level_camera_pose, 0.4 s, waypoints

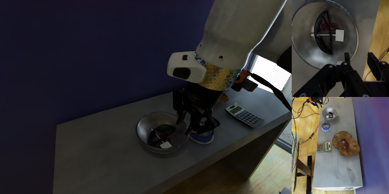R 106 288 298, -13 97 20, 52 23 -82, 36. Camera 458, -1 53 85, 100 1 0
R526572325487597520552523418036

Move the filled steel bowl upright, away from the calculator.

R528571324488597519552522418035
